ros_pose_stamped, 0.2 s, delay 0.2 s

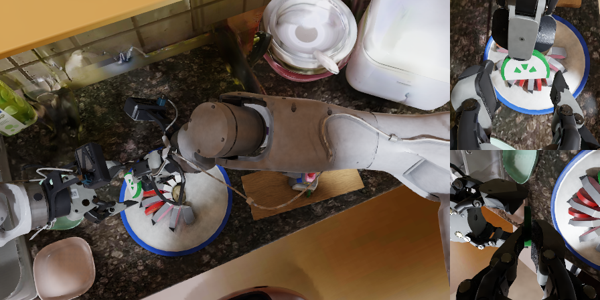R 448 93 186, 15 70 -69, 6 -71 -70, 8. L 443 122 169, 6 -79 -61, -100 -5 -4, 59. Camera 238 -5 812, 31 -12 -94, -35 -94 0
right_pose: {position: {x: 0.4478, y: 0.0930, z: 0.1862}, orientation: {x: -0.920, y: 0.004, z: -0.082, w: 0.382}}
right_gripper: {position: 0.0076}
left_pose: {position: {x: 0.4433, y: 0.1220, z: 0.1687}, orientation: {x: 0.642, y: -0.625, z: 0.333, w: 0.293}}
left_gripper: {position: 0.0591}

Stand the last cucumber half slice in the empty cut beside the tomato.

right_pose: {position: {x: 0.4469, y: 0.0807, z: 0.1973}, orientation: {x: -0.920, y: -0.003, z: -0.085, w: 0.382}}
right_gripper: {position: 0.0000}
left_pose: {position: {x: 0.4422, y: 0.1363, z: 0.1785}, orientation: {x: 0.643, y: -0.624, z: 0.332, w: 0.294}}
left_gripper: {position: 0.0619}
